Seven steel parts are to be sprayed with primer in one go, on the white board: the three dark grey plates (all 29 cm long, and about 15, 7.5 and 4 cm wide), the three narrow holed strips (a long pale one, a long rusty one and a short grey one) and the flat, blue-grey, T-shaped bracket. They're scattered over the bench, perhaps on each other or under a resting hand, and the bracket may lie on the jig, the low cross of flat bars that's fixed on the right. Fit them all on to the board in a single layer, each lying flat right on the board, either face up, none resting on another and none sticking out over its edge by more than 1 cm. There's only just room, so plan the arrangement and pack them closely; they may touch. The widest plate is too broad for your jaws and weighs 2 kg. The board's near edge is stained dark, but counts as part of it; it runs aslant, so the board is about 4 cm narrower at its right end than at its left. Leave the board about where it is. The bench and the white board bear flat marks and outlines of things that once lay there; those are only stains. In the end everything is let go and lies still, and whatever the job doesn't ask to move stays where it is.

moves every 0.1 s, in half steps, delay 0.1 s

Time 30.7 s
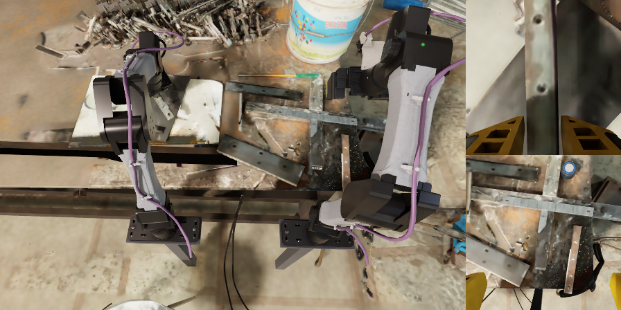C562 R571633368499588547600502500093 L430687414478590537584499554025

L586500487497534500490
L609490484499544499490
L629476484503552497490
L643462484507558496490
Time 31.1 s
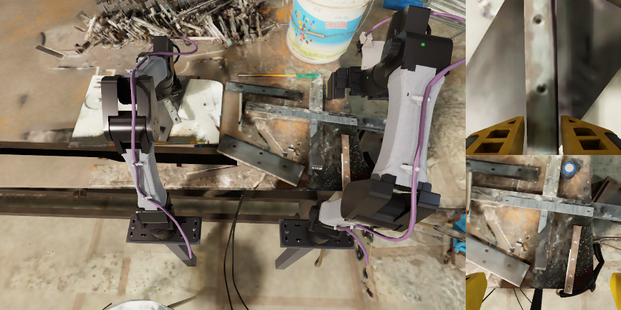C562 R571633368499588547600502500093 L443691413482592536593503537025

L643454487507558493490
L637454487508556492490
L615462487506548492490
L595464487506542492490
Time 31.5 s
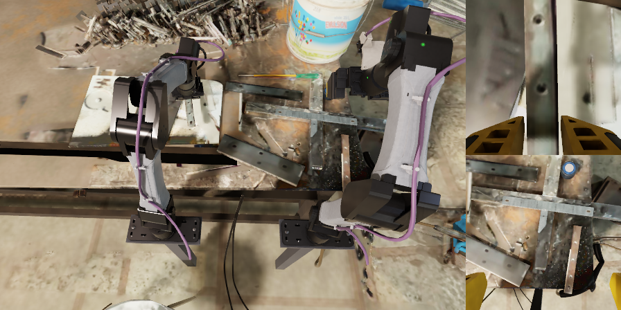C562 R571633368499588547600502500093 L463688411492591540599504511025

L572462490504532490490
L557462491506524489490
L540462494506516489490
L531462497507512490490
